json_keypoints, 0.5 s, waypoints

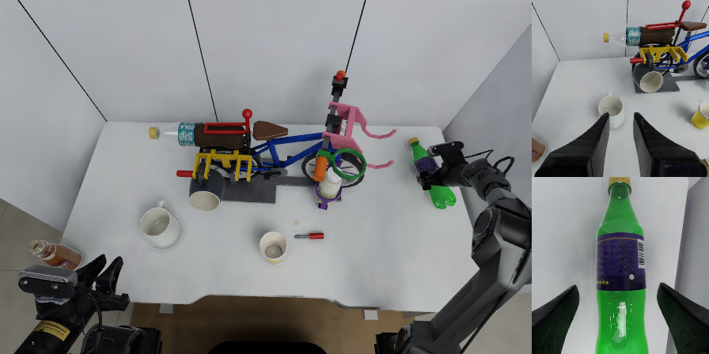R 461 -488 59, 50 -4 -87, 21 -97 16, 85. L 127 292 292, 87 -10 -49, -11 -99 1, 25. Camera 1 -6 850, 49 2 -87, 3 -100 -1
{"right": {"points": [400.9, -483.9, 162.9, 449.9, -438.0, 50.5, 471.4, -538.9, 67.2]}, "left": {"points": [23.3, 304.9, 350.0, 124.8, 270.1, 291.8, 130.0, 314.8, 291.5]}}

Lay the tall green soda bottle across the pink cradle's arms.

{"right": {"points": [419.1, -487.9, 137.2, 468.7, -443.5, 24.3, 489.8, -544.7, 42.7]}, "left": {"points": [23.3, 304.9, 349.8, 124.8, 269.8, 291.6, 130.1, 315.1, 291.2]}}
